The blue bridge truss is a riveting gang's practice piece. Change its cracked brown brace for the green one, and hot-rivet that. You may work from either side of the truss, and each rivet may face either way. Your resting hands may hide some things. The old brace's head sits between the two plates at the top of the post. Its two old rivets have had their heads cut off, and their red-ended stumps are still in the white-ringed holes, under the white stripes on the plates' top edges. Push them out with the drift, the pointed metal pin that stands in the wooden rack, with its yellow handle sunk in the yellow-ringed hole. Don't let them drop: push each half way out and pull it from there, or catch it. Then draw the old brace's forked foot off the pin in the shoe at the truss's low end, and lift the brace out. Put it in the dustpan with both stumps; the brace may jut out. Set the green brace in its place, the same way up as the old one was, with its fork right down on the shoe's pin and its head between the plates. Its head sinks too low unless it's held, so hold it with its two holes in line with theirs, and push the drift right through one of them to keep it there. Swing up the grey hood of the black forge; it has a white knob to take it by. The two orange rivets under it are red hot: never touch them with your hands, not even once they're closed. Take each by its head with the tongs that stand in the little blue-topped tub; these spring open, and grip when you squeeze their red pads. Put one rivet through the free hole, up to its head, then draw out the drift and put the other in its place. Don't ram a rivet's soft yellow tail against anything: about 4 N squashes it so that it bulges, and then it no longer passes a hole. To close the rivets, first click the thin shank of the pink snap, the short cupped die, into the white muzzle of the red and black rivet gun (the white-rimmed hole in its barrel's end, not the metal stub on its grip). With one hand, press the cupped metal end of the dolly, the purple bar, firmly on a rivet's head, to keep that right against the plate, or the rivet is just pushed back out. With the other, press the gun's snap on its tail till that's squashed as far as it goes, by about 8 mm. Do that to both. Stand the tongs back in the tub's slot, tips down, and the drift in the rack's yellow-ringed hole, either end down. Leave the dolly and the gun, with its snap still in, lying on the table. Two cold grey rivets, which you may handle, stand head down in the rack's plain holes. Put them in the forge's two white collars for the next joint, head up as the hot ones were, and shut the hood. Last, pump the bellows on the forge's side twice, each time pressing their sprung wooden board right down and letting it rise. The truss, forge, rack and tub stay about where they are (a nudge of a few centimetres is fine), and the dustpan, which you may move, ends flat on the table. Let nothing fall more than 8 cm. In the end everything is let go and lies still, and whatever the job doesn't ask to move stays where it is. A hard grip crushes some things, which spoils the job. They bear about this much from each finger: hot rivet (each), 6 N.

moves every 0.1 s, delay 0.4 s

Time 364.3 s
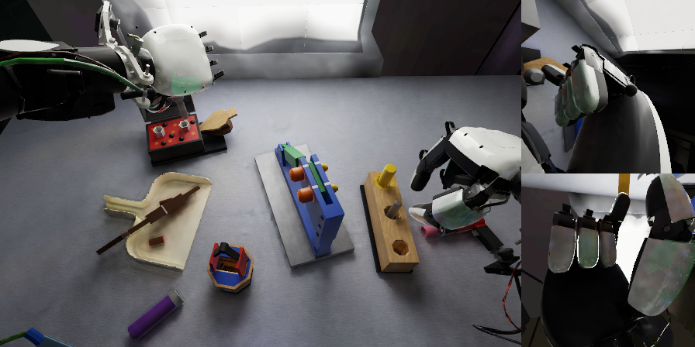C556 R552597303416549522475500403025 L461588352493597523587494550019

L499502503501500502490
L499503502
L500505501
L500506500
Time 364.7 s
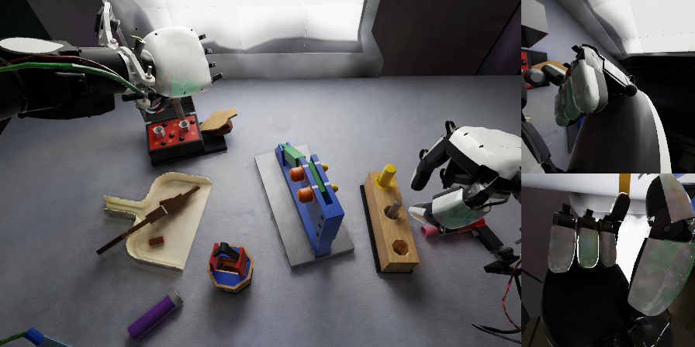C556 R553597303416550522475500403025 L460590353490597522586497551019

L499506500
L499506500
L499506500
L500505500
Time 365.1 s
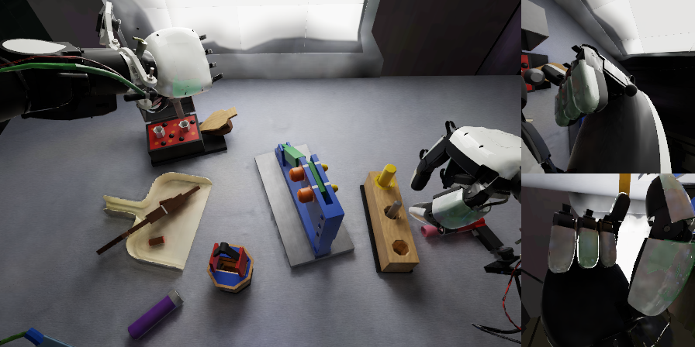C556 R553597303416550522475500403025 L459590354489597524586498551019

L500503500
hold
hold
hold
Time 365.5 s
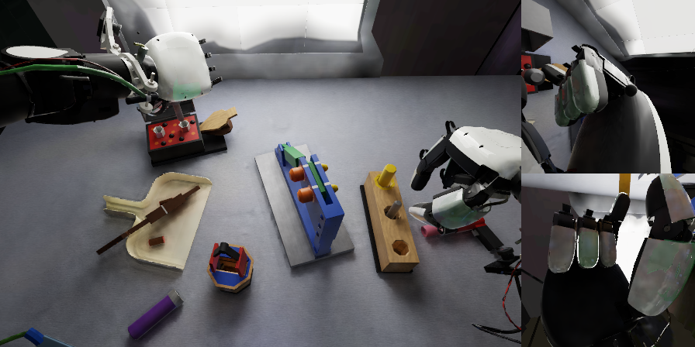C556 R553597303416550522475500403025 L459592354488596524586498551019

L501502500
L502504500501500501490
L503505499
L503505498
L501505499
L501504500
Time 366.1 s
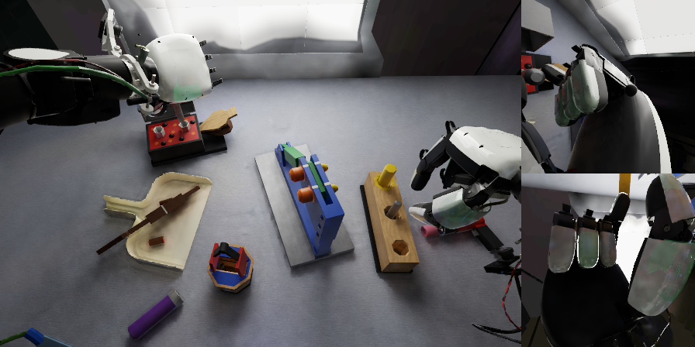C556 R553597303416550522475500403026 L459592354488596524586498551019

L500504500
L500503500
L499504500
L500504500
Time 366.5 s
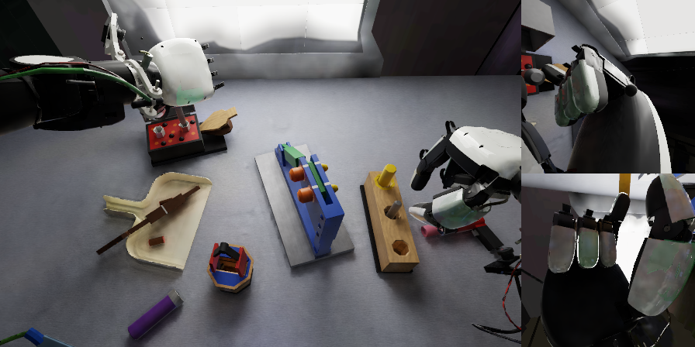C556 R553597303416550522475500403026 L459594354488596524586498551019

L500505500
L500506500
L500507499
L500507499
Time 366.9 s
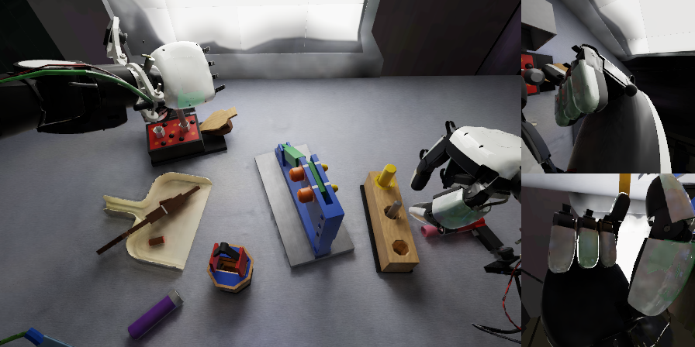C556 R553597303416550522475500403026 L459595354488596524586498551019

L501507500
L501508500
L501507500
L501508499
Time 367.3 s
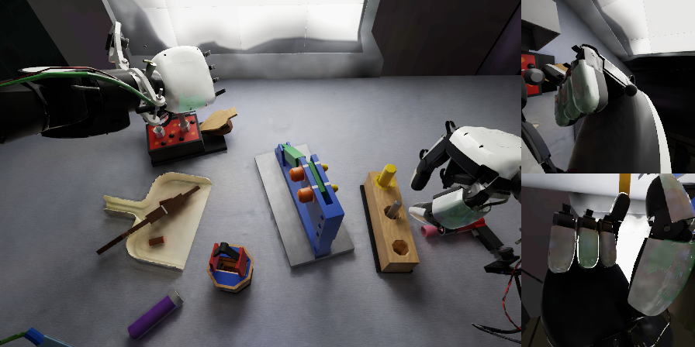C556 R553597303416550522475500403026 L459597354487596524586498551019

L500508500
L500507499
L500507500
L501508500
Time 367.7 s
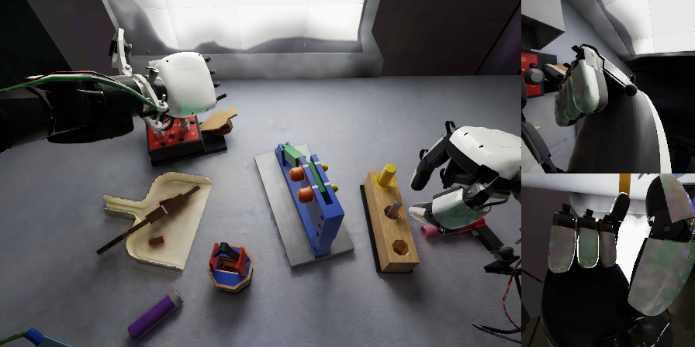C556 R553597303416550522475500403026 L459600354487596524586498551019

L501508500
L501508499
L501508499
L500507499
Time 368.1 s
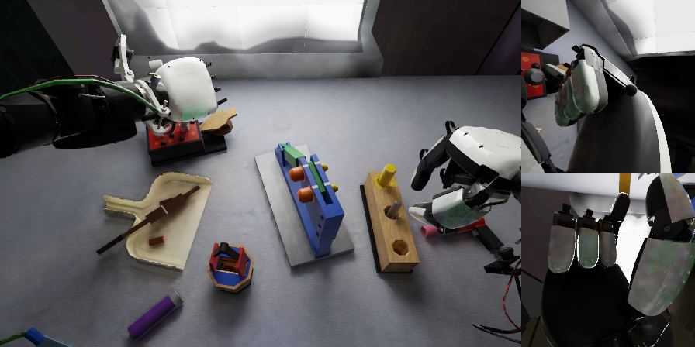C556 R553597303416550522475500403026 L459602354488596524586498551019

L500505500
L501502500
hold
hold
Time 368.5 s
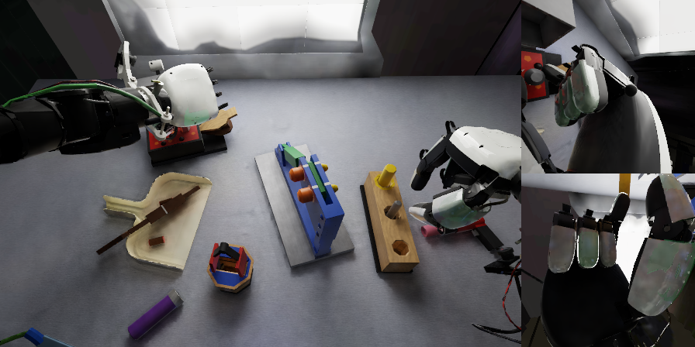C556 R553597303416550522475500403026 L459605354487596524586498551019

hold
R498504500 L500500500501500501521
R496507501 L500500500501500501521
R494509500 L500500499500500500516
R494510499 L500500499500500500510
R494509499 L500500500500500500507
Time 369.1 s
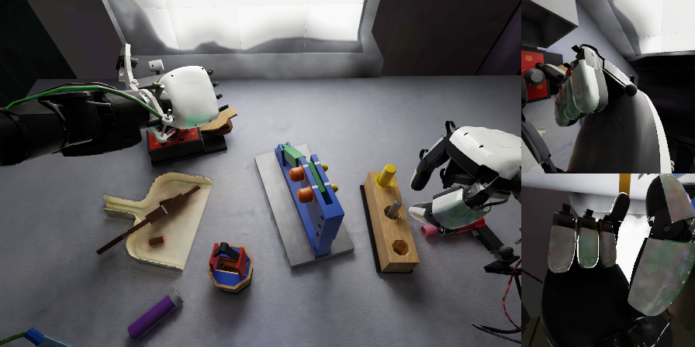C556 R553597303416550522474500403026 L459605354487596525586498551019

R495508500 L500500500500500500506
R496507500 L499500500500500500505
R497506500 L499500500500500500505
R497505500 L499500500500500500505
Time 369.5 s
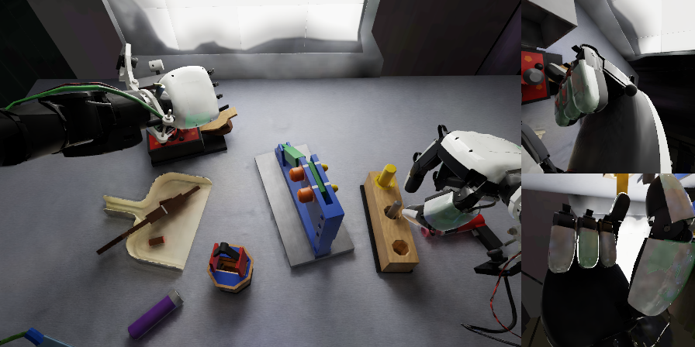C556 R551599304416550523474501403026 L459605354487596525586498551029

R497505500 L500500500500500500505
R497506500
R497506500
R497505500
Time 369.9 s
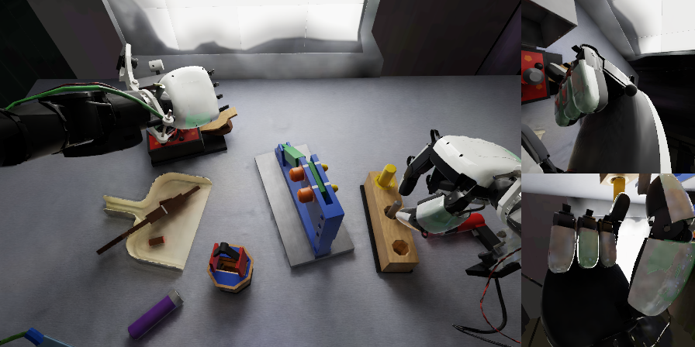C556 R550602304416550523474500403026 L460606354487596525586498551030

R497504500
R498505500
R498505500
R497506500
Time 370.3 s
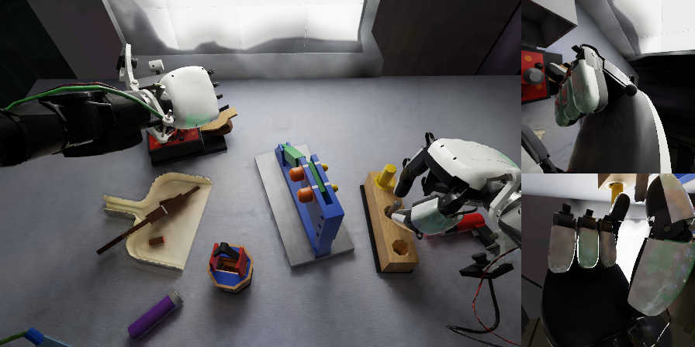C556 R549603304416550523474500403026 L459606354487596525586498551030

R497505500
R498504499
R499502499
hold
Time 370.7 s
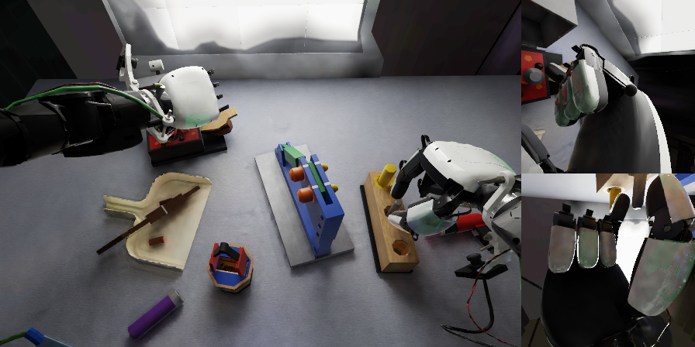C556 R548605304416550522474500403026 L459606354487596525586498551030

hold
hold
R501500500499500501472
R501500501499500501472
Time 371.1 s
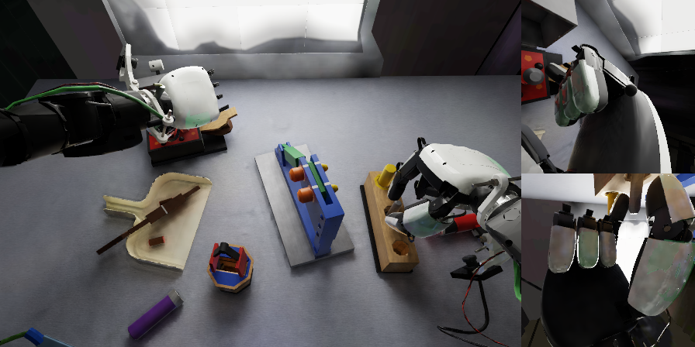C556 R547606304416550522474500403026 L459606354487596525586498551030

R501500501500500500483
R501499501500500500493
R501500500500500500493
R501500500500500500493
hold
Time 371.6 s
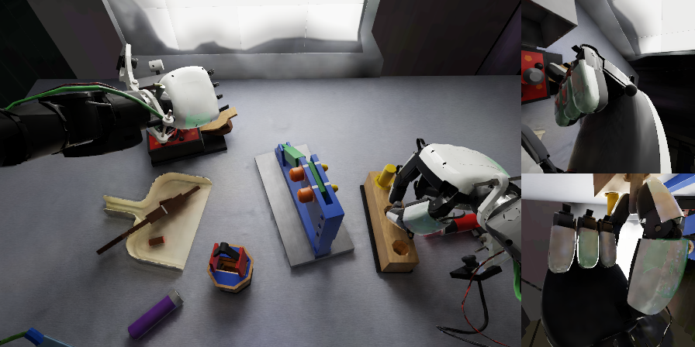C556 R547606304416549522474500403010 L459606354487596525586498551030

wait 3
R500493501 L502494497500500500508
R501486501 L503488493500500500508
R501480501 L504484491500500500507
R501479501 L504480492500500499506
R500479501 L505478489500499494505
R500479501 L507476486500499490505
R498475502502500503493 L508477482499498486505
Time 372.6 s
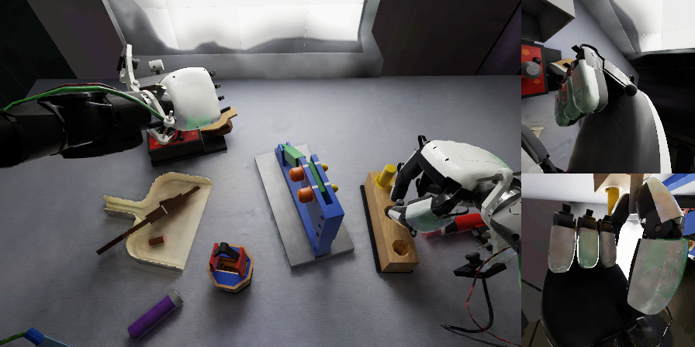C556 R547604304416550521475499403010 L461604352487596524586499551033

R495472503502501506493 L509478481499498483505
R490472503503501512493 L510478480499499481500
R486472504504501517493 L510478480499499482500
R486475503504500517493 L511478480499499483500
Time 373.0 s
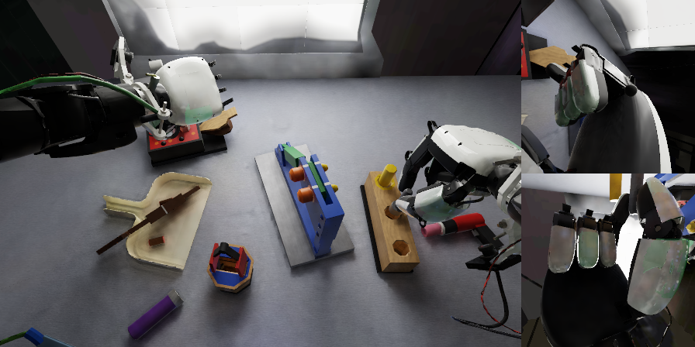C556 R548596305416550522474500403010 L464597347496597522585492552034

R487476502504499517493 L512477481500499482500
R487476501503499517493 L514476481500498482500
R488477500502499517493 L514477481500498482500
R489476500502499517493 L515476480500499482500
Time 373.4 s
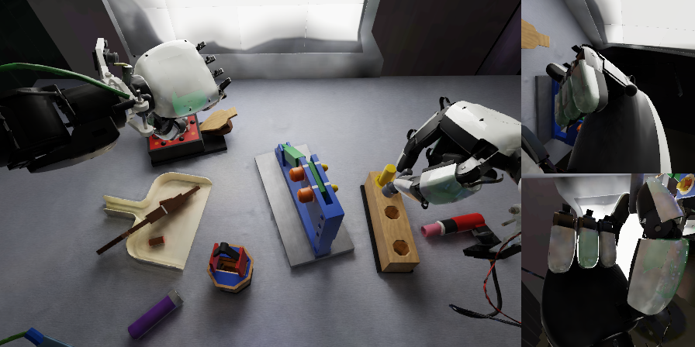C556 R544586307409532526472499404010 L470589340521596521579471554034

R489477500502499517493 L515476480500499482500
R490478500502499517493 L515476481500498482500
R490478499501499517493 L516476481500499482500
R490479499501498517493 L518476479500499481500
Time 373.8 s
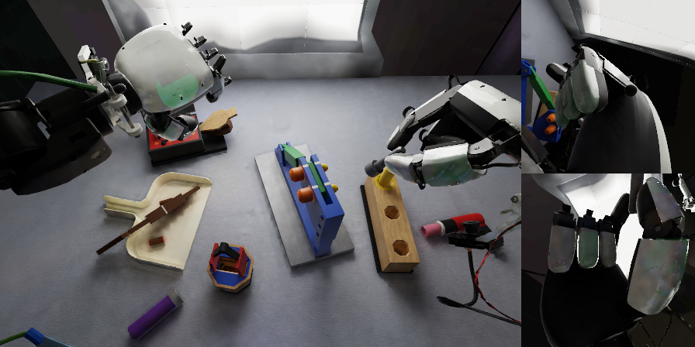C556 R538575308404505526473496404010 L476580333544587521567452556034

R490479500501498517493 L518476479500499481500
R490481501501498517493 L518476478500500482500
R489481500501498517493 L518476478500500482500
R488483499501498517493 L518476477499501481500
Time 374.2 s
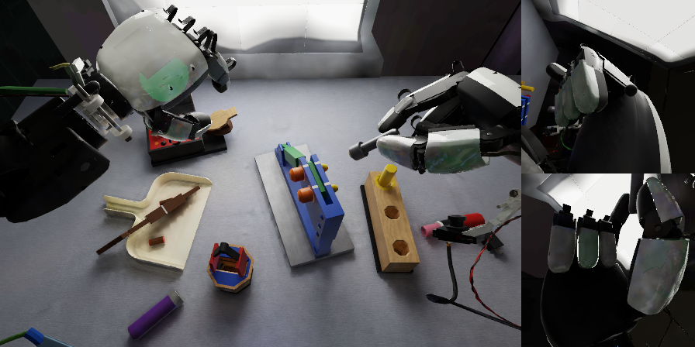C556 R533566307405480524477491403010 L482570327564573523551437558034

R488483499501497518493 L519476476499501481500
R490488500501498514493 L515482481499501485500
R493494500501498509493 L511487485499502489500
R494495500501499508493 L508491488499501492500
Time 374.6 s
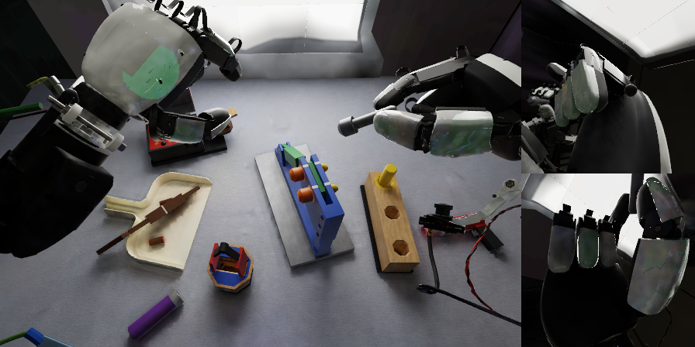C556 R531558308412459523481487403010 L488562320579557523535427559034

R494495500501499508493 L508491490500501493500
R494494499501499508493 L508491489500501492500
R493495499501498507493 L507490490499501492500
R494495499501499507493 L508491489499502492500
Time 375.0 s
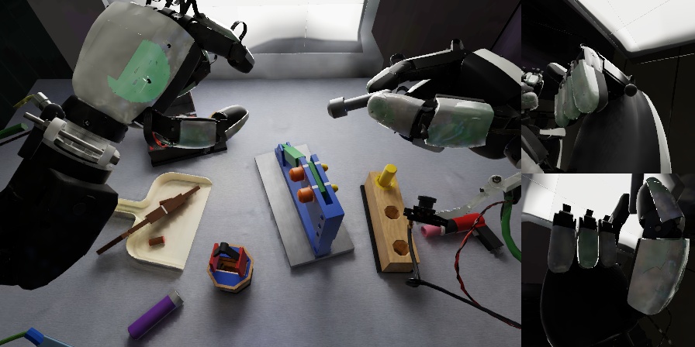C556 R528552308422441520486485402010 L493554313590539522519422560034

R494495500501499507493 L508491489500502493500
R494496499501499507493 L507491490500501493500
R494496499501499507493 L506492491499501493500
R495497499500499506493 L505493492499501494500
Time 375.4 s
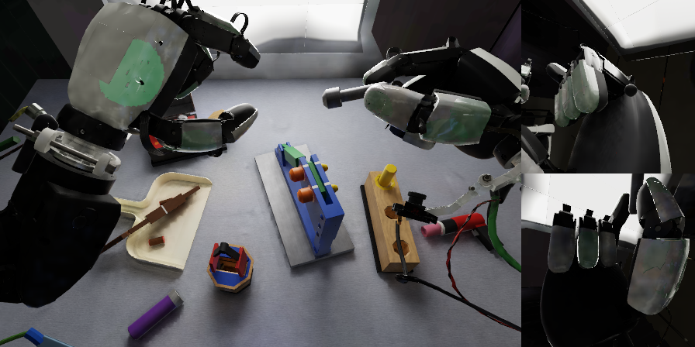C556 R526550308428433518489486402010 L496550310593529521512421560034

R493494500501499511493 L507491490499501493500
R491491500503499516493 L510487487499502490500
R491495499502499511493 L510491490500502493500
R492501498500499504493 L509497496500501497500
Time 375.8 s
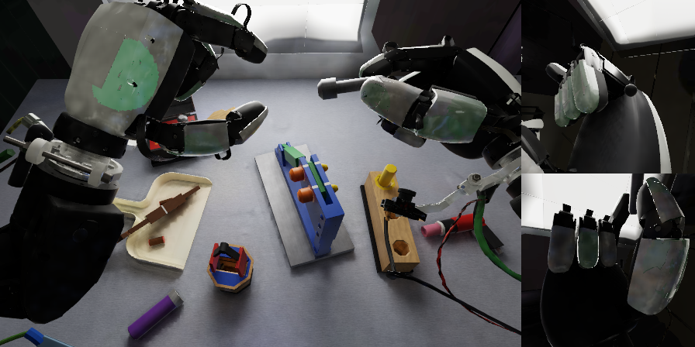C556 R525548308434427517491486401010 L498546306596521520505420560034

R496501498 L507501500
L506500501
L506500502
L506500502
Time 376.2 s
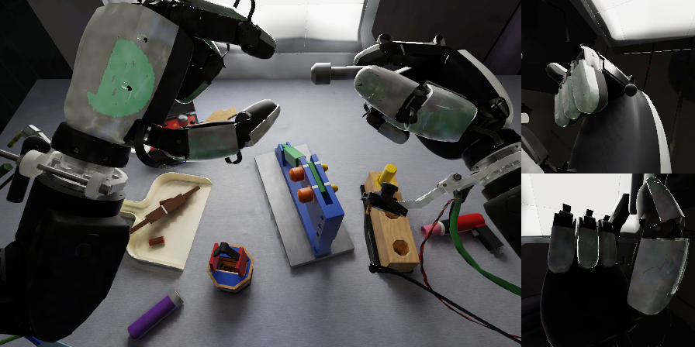C556 R523545308445418514493487401010 L500543303597513518499421561034

L506501502
L506500502
L506500503
L504500502
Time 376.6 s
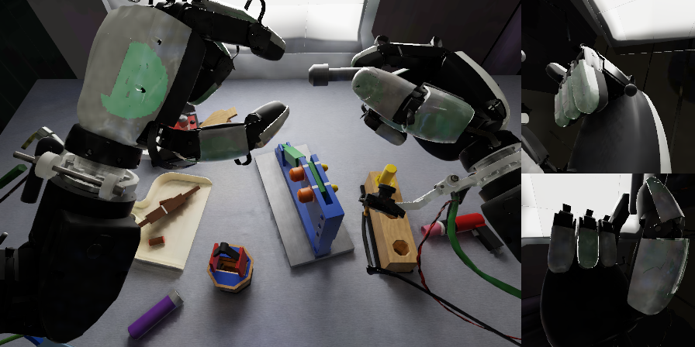C556 R523546308445418514493487401010 L502544303598512518499421561034

L502500501
hold
hold
hold
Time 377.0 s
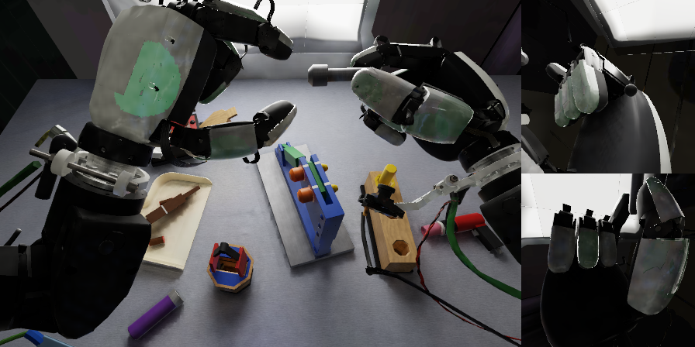C556 R523546308445418514493487401010 L504544304598512518499421561034

L508501504504500500500
L513503507508501500500
L516504506508502500500
L514505504504501500500
L512503503
L510502502
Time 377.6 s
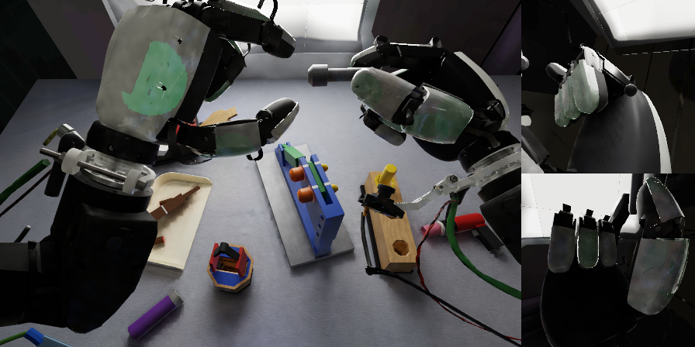C556 R523546308445418514493487401010 L505545305597512519499419559034

L507501502
L506501502
L507502503
L508502503
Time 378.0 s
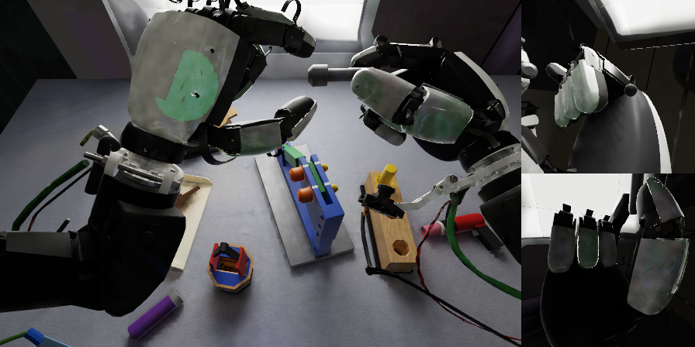C556 R523546308445418514493487401010 L509546307598511519500416554034

L506502502
L504501500
hold
hold
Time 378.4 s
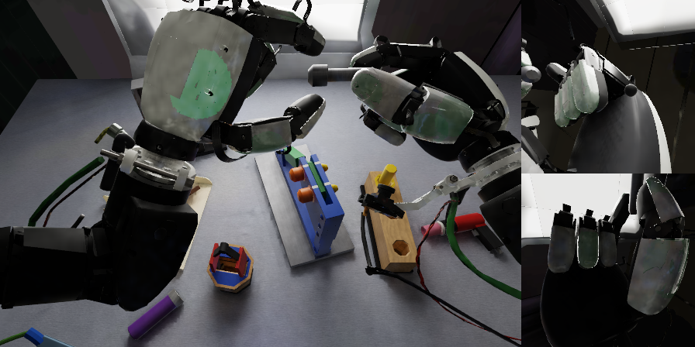C556 R523546308445418514493487401010 L511546308598511518499416554034

hold
hold
L499500500501500500464
L499500500502499500464
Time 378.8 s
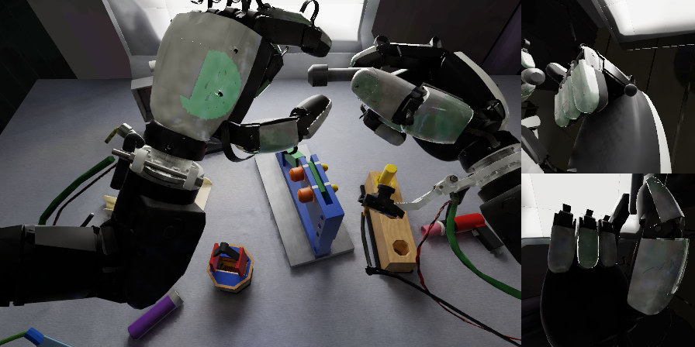C556 R523546308445418514493487401010 L513547308598511518500416554034

L500501500502499500478
L500500500501500499485
L499500500501500500485
L499500500501500500485
hold
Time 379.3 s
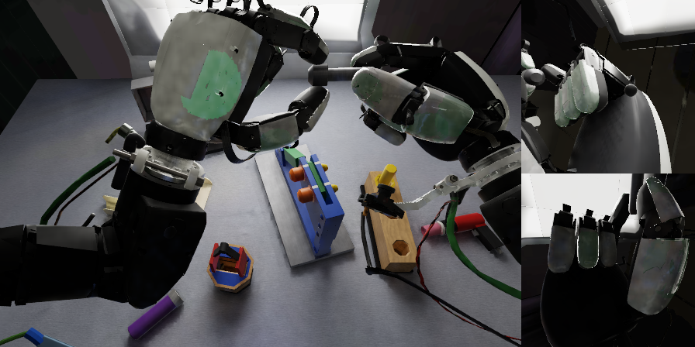C556 R523545308445418514493487401010 L513547308598511519499415553019

hold
hold
hold
R500500500500500501522
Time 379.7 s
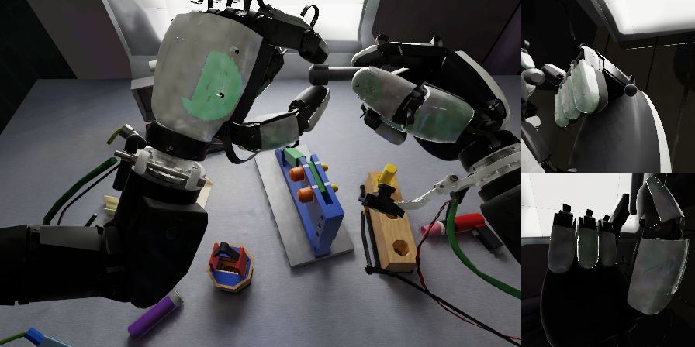C556 R523545308445418514493488401010 L513547308598510519499415553019

R500500500500500501522
R500500500500500500515
R500501500500500499511
R500500500500500500508
R500499500501500500506
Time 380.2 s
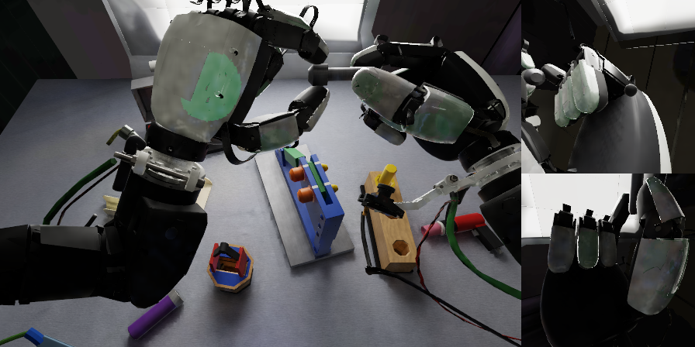C556 R523545308445418514493488401010 L513547308598510519499415552019

R500500500500500500505
R501500501500500500505
R500500500500500500505
hold
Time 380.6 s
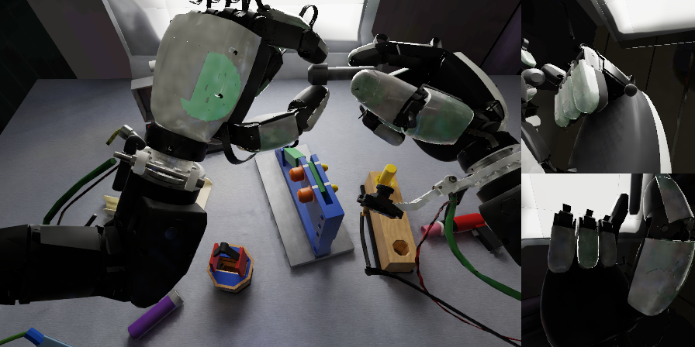C556 R523545308446417514494487401022 L513547308598510519499415552019

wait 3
R506502500 L497499501
R511504499 L494499502500500501490
R515507500 L492499503501500502490
R517507500 L490498503
R517507500 L490498503501500502490
R511504500 L492499503
R512502501 L492502505502500504490
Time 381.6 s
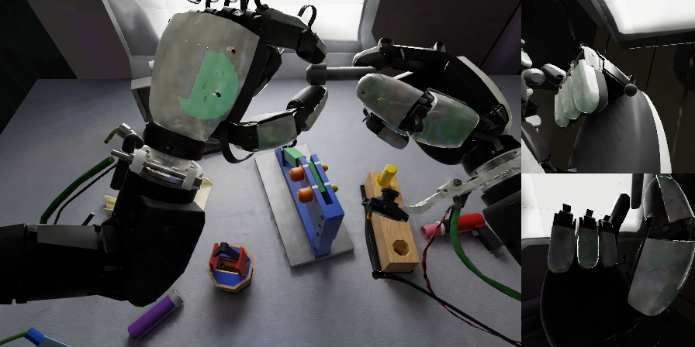C556 R524546307446417514494486401022 L512547309598510518499415552019

R514501501 L491505507503501506490
R517502502 L489506510504502507490
R518502502 L487507511504501508490
R517501501 L487507511504500508490
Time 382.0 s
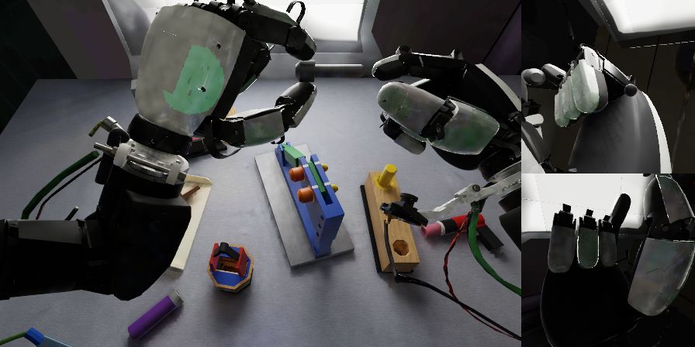C556 R529548307446417515494486401022 L510546309598512518501414552019

R517501501 L488507510503501508490
R517501501 L488507509502501508490
R517501502 L487507510503500508490
R517501502 L486507510503500508490
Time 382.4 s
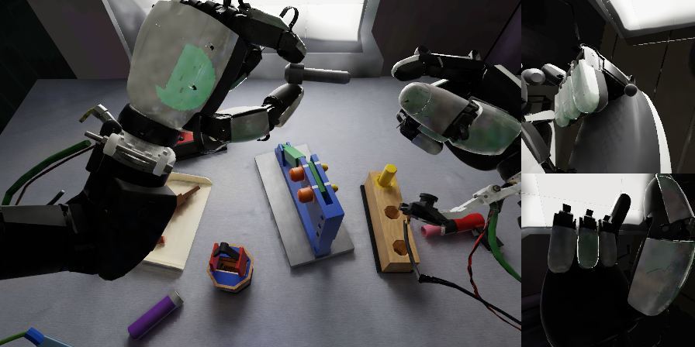C556 R535549307446417515494486401022 L507548312597520515511412547019

R517500502 L487507509503500507490
R517500501 L486508509502500508490
R517500501 L487508509502501508490
R517501501 L486508510502500508490
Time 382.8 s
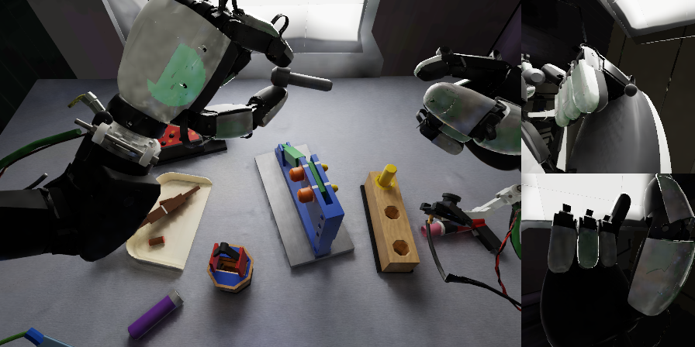C556 R541549307447417515494486401022 L504551314595529513521412543019

R517501501 L485507510503500508490
R517501501 L486507508502500508490
R517501501 L486507509502499508490
R517501501 L486507509502499508490
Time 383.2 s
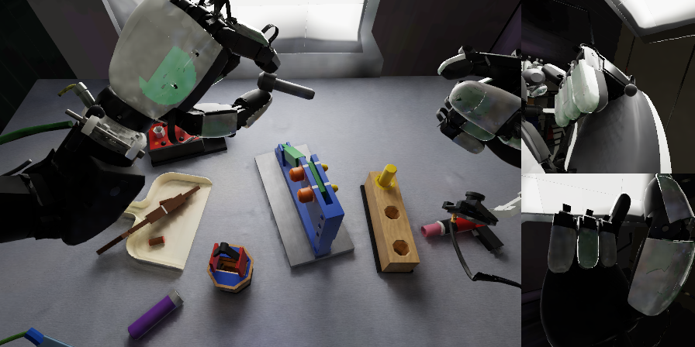C556 R547549308447417515494486401022 L500554317592538512531414540019

R516501501 L485507509502500508490
R516501501 L485507509502500508490
R516500501 L485506510502499508490
R515501501 L486506509502499508490
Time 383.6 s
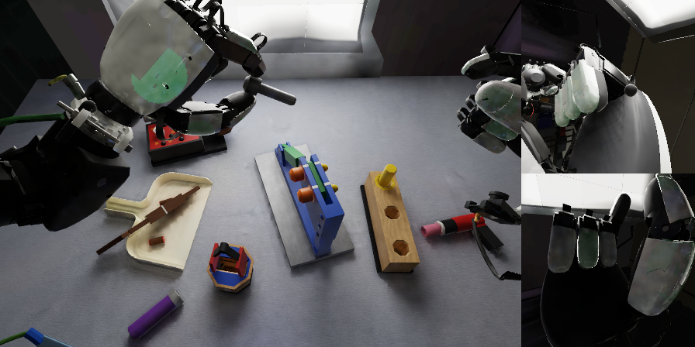C556 R552550308447417515494486401022 L496557319588546512539416538019

R514501501 L486507508502500508490
R514501501 L485506508502500507490
R514501501 L485506509502499507490
R514502501 L485506509501499508490
